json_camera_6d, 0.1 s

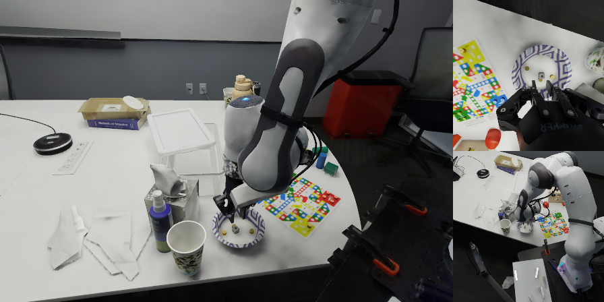R 30 182 693, -3 83 56, -91 21 -35, 31. Camera 590, 4 -83 -56
{"arm": {"position": [0.030, 0.182, 0.693], "rotation": [0.408, 0.517, -0.753, -0.913, 0.207, -0.352], "gripper": 0.031}}

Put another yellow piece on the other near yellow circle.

{"arm": {"position": [0.021, 0.208, 0.717], "rotation": [0.390, 0.529, -0.754, -0.920, 0.189, -0.343], "gripper": 0.032}}
